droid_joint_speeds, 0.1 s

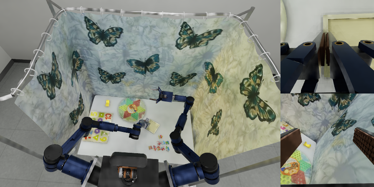R joints 159 -114 -57 24 108 -143, 586 -105 325, 11 99 -2, 75 -7 66, 75. L joints 13 100 -64 -44 55 -74, 465 -106 23, 47 -28 -84, -52 -86 -1, 2. Camera -146 -44 1390, 57 2 -82, 6 -100 2

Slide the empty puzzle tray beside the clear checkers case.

[0.00, 0.00, 0.00, 0.00, 0.00, 0.00, 0.00, -0.06, 0.02, 0.22, -0.20, -0.24, 0.41, 1.00]
